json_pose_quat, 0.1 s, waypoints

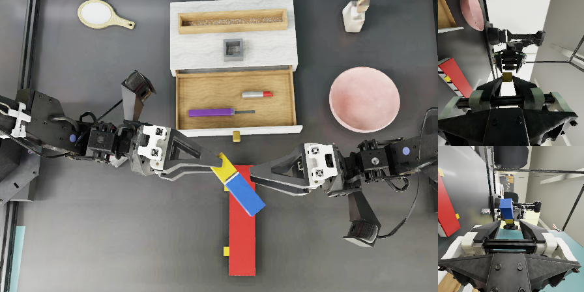R -62 -47 200, -15 99 -1, -1 1 100, 46. L -43 23 195, -13 -99 -3, 0 -3 100, 26. Camera -164 -9 804, 23 4 -97, 3 -100 -4
{"right": {"position": [-0.062, -0.047, 0.200], "rotation": [0.050, 0.059, -0.707, -0.703], "gripper": 0.046}, "left": {"position": [-0.043, 0.023, 0.195], "rotation": [0.696, 0.715, -0.045, -0.047], "gripper": 0.026}}

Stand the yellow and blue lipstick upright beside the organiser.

{"right": {"position": [-0.061, -0.045, 0.197], "rotation": [0.051, 0.054, -0.707, -0.703]}, "left": {"position": [-0.046, 0.020, 0.199], "rotation": [0.702, 0.709, -0.047, -0.048], "gripper": 0.015}}
